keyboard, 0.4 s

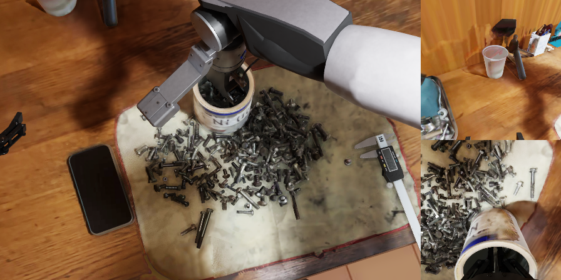R 17 972 373, 1 100 0, -61 0 79, 5. L -334 929 313, 11 58 81, 99 -1 -13, 70. Camera 1056, 0 96 29, 100 0 0

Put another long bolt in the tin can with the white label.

R> f1 z15
